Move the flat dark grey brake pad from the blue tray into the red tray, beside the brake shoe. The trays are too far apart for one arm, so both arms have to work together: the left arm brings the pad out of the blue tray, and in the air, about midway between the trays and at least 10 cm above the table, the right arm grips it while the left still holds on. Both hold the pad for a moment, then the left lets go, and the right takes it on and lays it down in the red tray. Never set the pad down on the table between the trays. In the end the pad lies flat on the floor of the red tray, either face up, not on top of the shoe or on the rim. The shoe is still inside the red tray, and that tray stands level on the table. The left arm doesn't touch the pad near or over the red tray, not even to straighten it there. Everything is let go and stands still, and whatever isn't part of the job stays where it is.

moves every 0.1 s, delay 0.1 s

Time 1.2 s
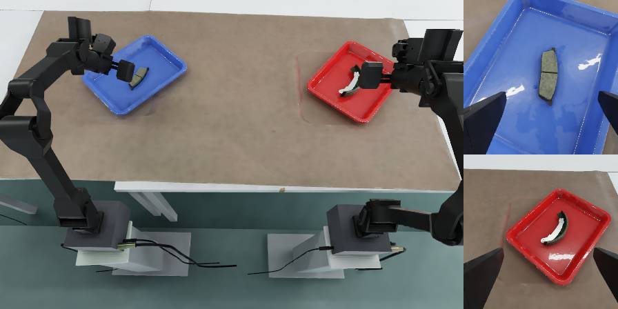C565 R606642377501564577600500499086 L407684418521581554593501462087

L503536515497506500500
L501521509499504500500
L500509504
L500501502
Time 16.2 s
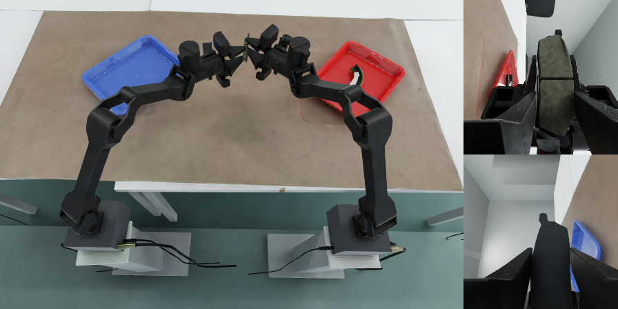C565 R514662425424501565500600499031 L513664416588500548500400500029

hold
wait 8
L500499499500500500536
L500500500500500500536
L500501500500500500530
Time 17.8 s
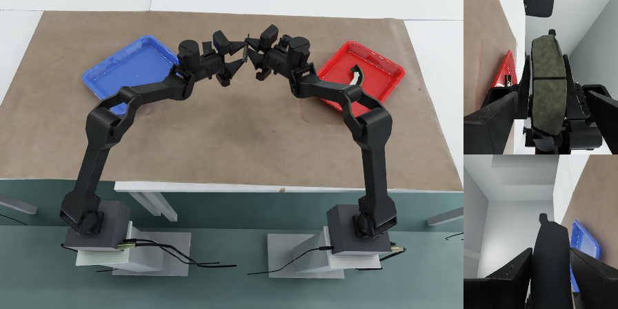C565 R514663425424501565500600498030 L513663416588499548499400499064

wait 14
L498500499
L491500496499499500500
L482499492500498500500
L473499488500497499500
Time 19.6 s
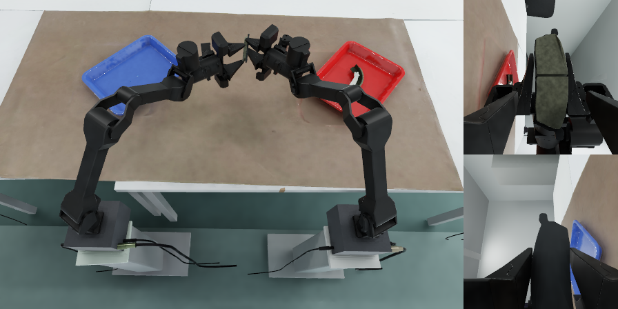C565 R514663426424501565500600498030 L511663414588500548500400500064

L467500484500497499500
L465501480500497500500
L466501479500497500500
L469501480500497500500
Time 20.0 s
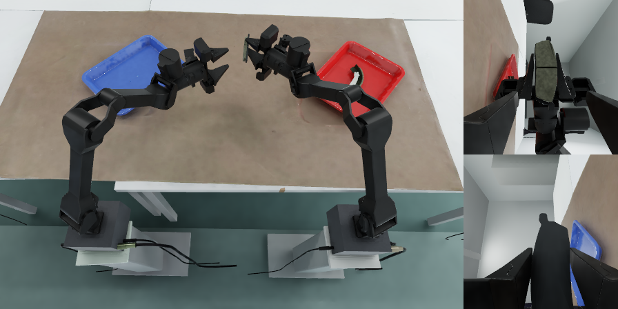C565 R514663426424501565500600498030 L498663408585499552499400499064

L475501482500497500500
L484501488
L494500495
hold
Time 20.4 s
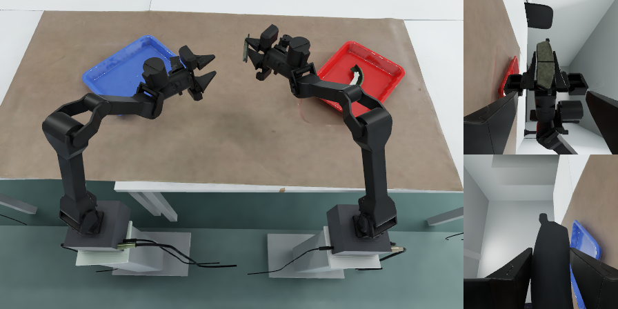C565 R514663426424501565500600498030 L490663402584499555500400500064

hold
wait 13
R502501502501501499490
R506502506501502497490
R512506512502503494490
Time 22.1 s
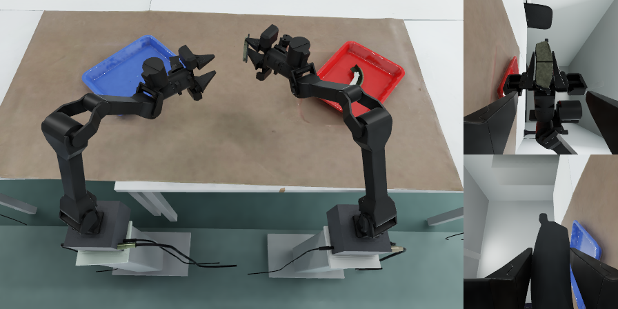C565 R514663426424502566501600499030 L489662402584499555499400499064

R519508518503505491490
R526511523504507489490
R532513527504508486490
R538515530504508483490
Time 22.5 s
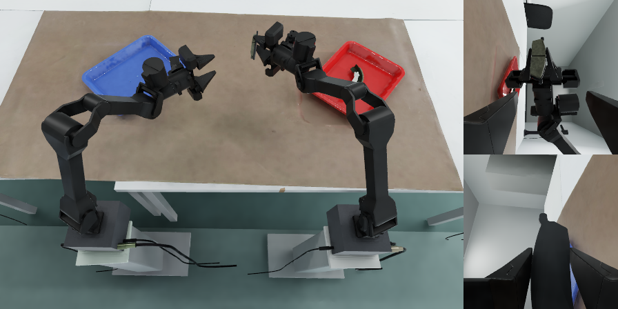C565 R523666433430508571515599502030 L489662402584499555499400499064

R544517531504508480490
R551518531504508479490
R557519530503508477490
R562519528502507475490
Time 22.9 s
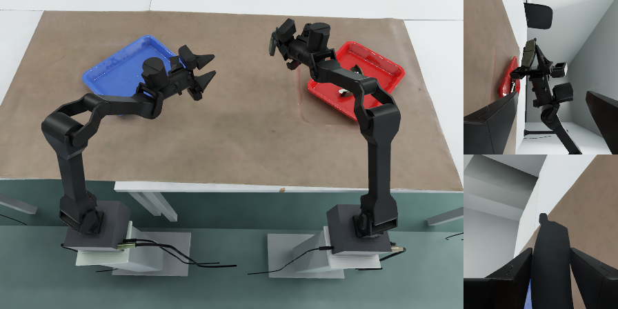C565 R543673445442523578541591504030 L489662402584499555499400499064

R566520524501506474490
R569520520500505474490
R571521515499504474490
R572520510497502474490
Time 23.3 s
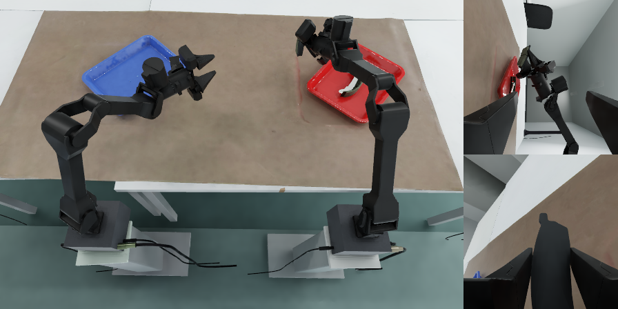C565 R570681452459541582571571500030 L489662402584499555499400499064

R573519505495501474490
R572519500494500475490
R570517495493498477490
R567515491493497479490
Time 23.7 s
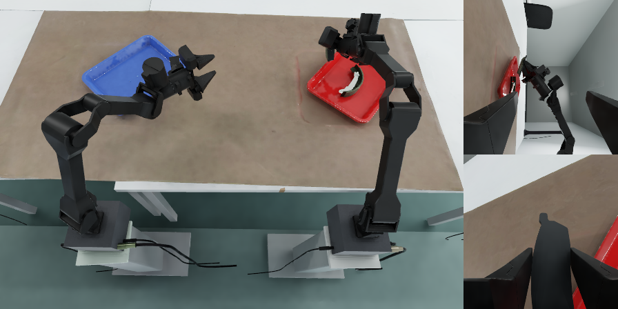C565 R600689453477558578591542496030 L489662402584499555499400499064

R563514487492496480490
R557512485492496482490
R551510483491495484490
R546510482491495487490
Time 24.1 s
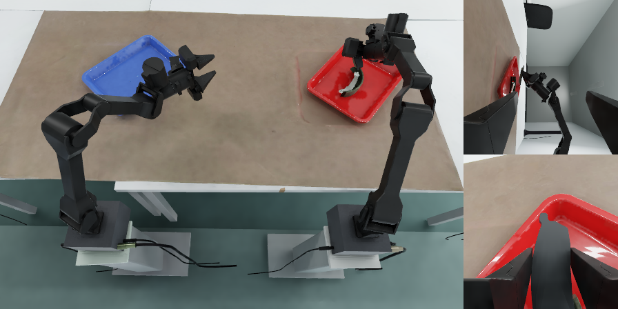C565 R625693446489572569598517498030 L489662402584499555499400499064

R540508482492495489490
R534506484494496491490
R526505486494496493490
R518504489496497495490
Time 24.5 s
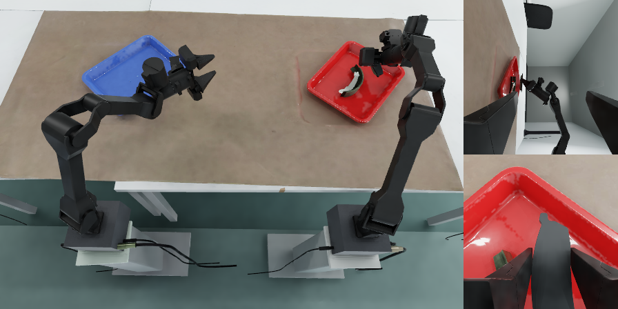C565 R640696439495580560600504503030 L489662402584499555499400499064

R509502494497498497490
R504501498
hold
hold
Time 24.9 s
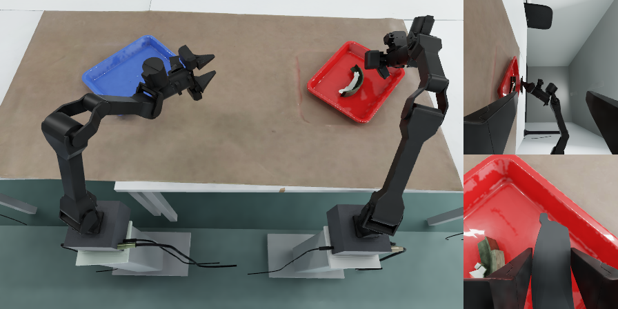C565 R644696436496582557600501506030 L489662402584499555499400499064

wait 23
R499505499
R500509499
R499511499
R499510500
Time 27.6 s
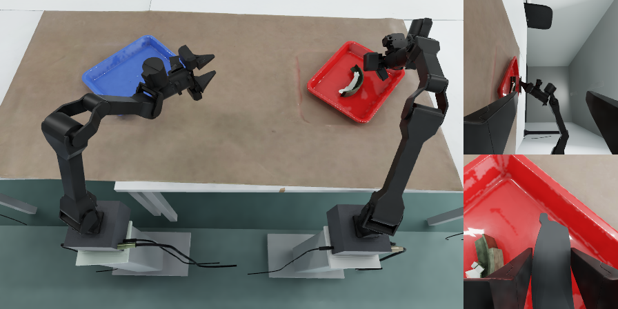C565 R643699436496582557600501506030 L489662402584499555499400499064

R499509500
R499507500500499501490
R500507500
R500507499
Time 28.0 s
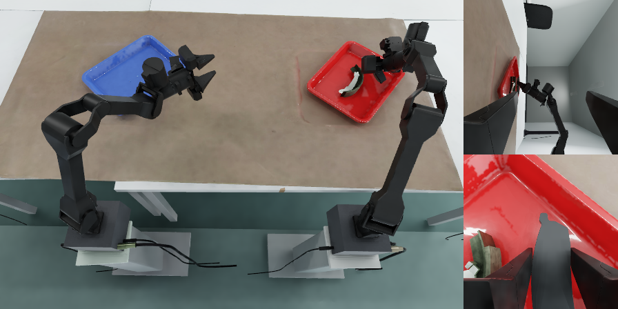C565 R643702436496582557600501506030 L489662402584499555499400499064

R500506500
R499505500
R500504500
R499505499
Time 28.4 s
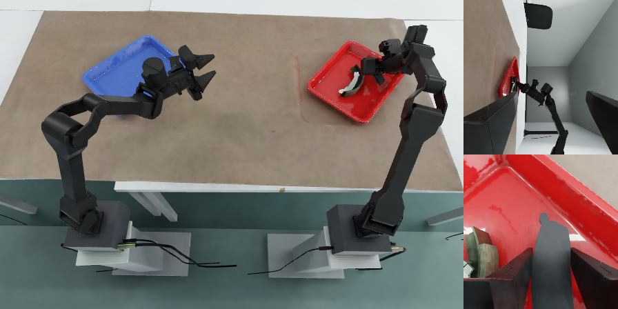C565 R643704436495582557600501506030 L489662402584499555499400499064

R499502500
R500503500
R499503501
R499504501
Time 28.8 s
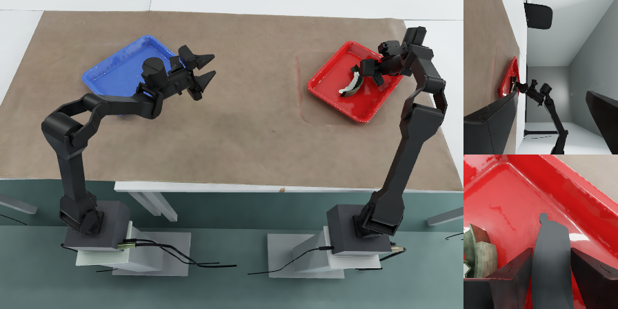C565 R643706436495582557600501506030 L489662402584499555499400499064

R500505500
R500506500
R500506500
R501504500
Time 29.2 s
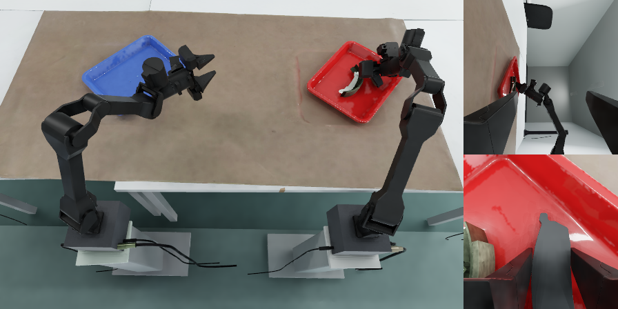C565 R643707436495582557600501507030 L489662402584499555499400499064

R500503500
R500502500
hold
hold
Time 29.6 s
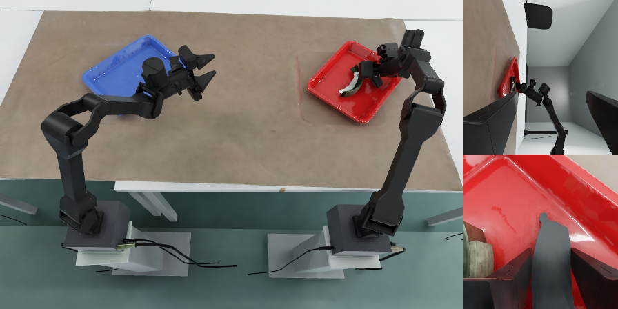C565 R643708436495582558600501507030 L489662402584499555499400499064

hold
R499502499
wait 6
R500501500500499500515
R500501500500499500515
R500500500500500500513
hold
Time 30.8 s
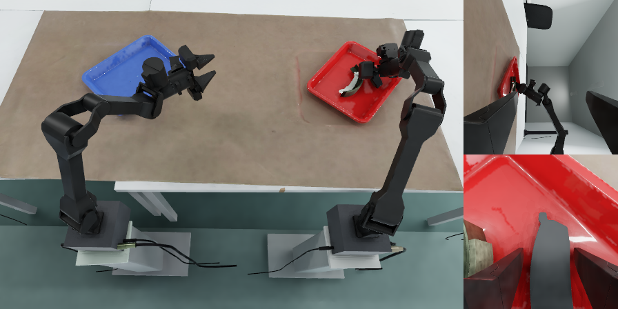C565 R643708436495582557600501507046 L489662402584499555499400499064

hold
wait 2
R500494499
R500488497
R501484497
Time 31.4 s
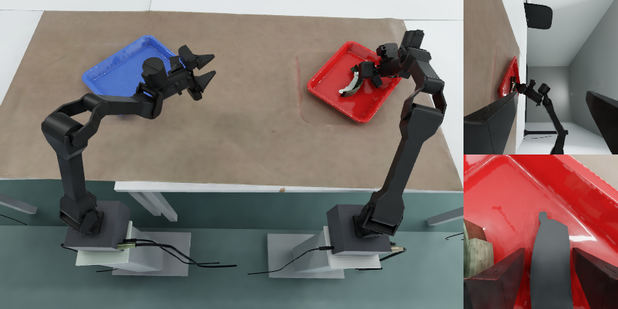C565 R643708435495582557600501507045 L489662402584499555499400499064

R500482497
R501483497
R501484497
R501483497
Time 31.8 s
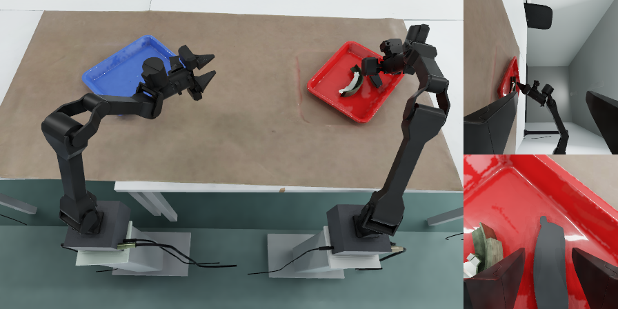C565 R643702434495582557600501507045 L489662402584499555499400499064

R501484496
R499489498
R501489498500500500519
R501486497500500500519
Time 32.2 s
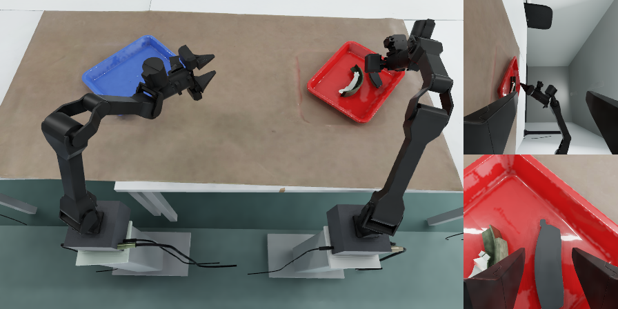C565 R643697433495582557600501507050 L489662402584499555499400499064

R501484497500500500508
R501484497
R500484497
R501482497
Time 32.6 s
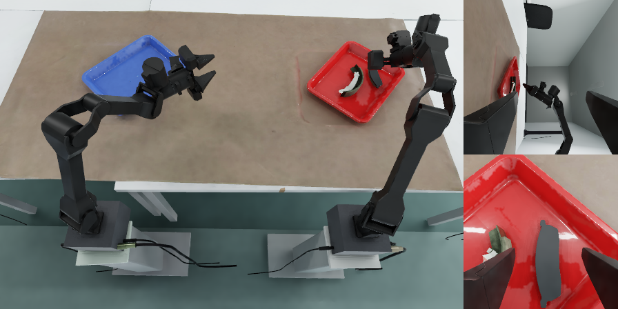C565 R643692432495582557600502507064 L489662402584499555499400499064

R500483497
R501483496
R500490498
R500494500
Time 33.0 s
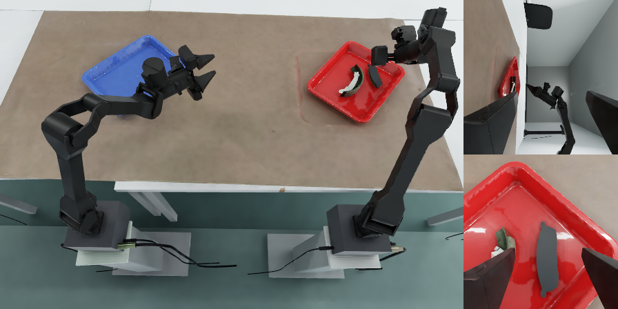C565 R643686431495582557600502507064 L489662402584499555499400499064

R501498500
hold
hold
hold
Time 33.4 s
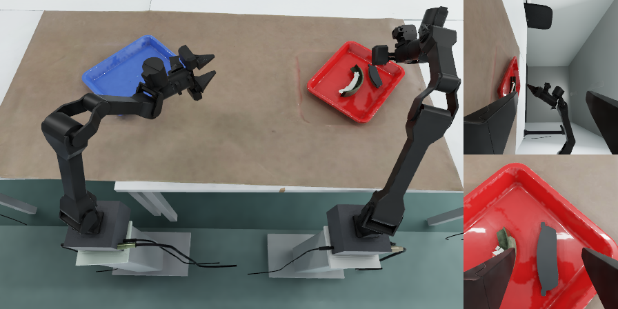C565 R643685430495582557600502507064 L489662402584499555499400499064

hold
hold
hold
hold
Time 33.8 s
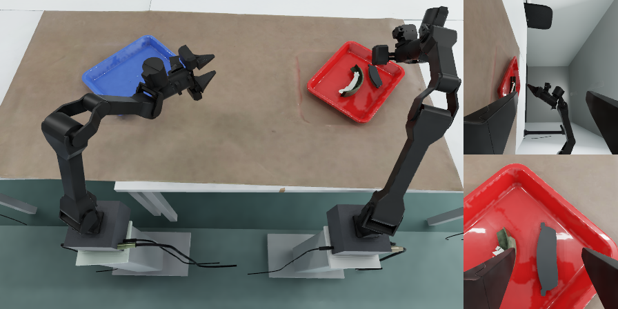C565 R643685430495582557600502507064 L489662402584499555499400499064

hold
hold
hold
hold
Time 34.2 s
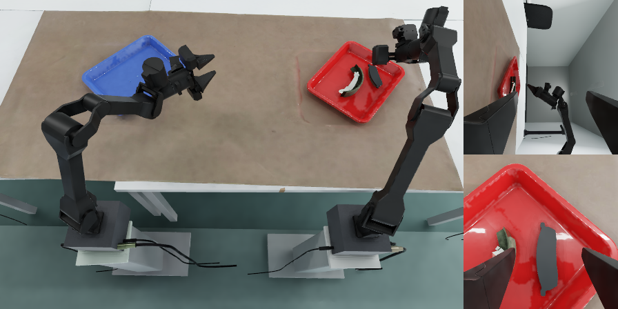C565 R643685430495582557600501507064 L489662402584499555499400499064

hold
hold
hold
hold
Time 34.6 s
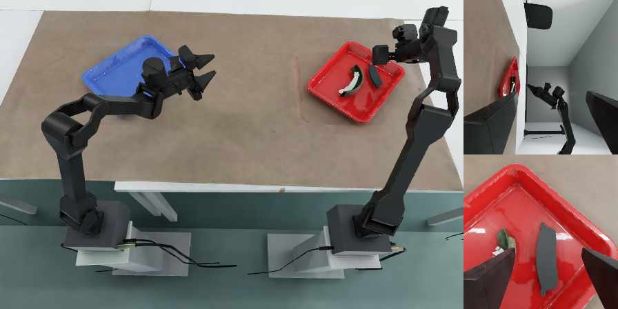C565 R643685430495582557600501507064 L489662402584499555499400499064

done
